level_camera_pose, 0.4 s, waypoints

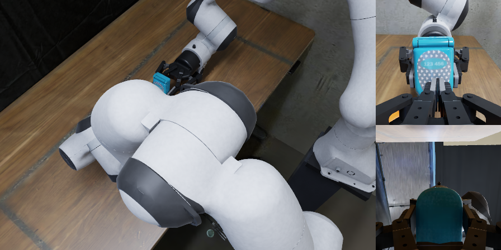R -79 833 636, -59 0 -81, 81 -1 -59, 50. L -104 819 593, 59 26 77, 80 -2 -60, 1. Camera 986, 0 86 52, 100 0 0
R480708409441500419581499441050 L474705398559526577580498440001

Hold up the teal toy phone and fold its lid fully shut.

R480708409441500419581499441009 L473704399557523579581500442000
